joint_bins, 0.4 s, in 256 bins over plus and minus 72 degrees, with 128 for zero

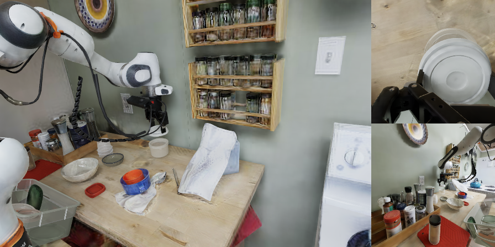R joints 39 33 -39 -100 24 125 5, 657 56 123, 1 -1 -100, 27 96 0, 78. Camera -65 -592 522, 77 52 -37, 53 -84 -9

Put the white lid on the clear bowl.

125 126 132 127 126 129 130 108
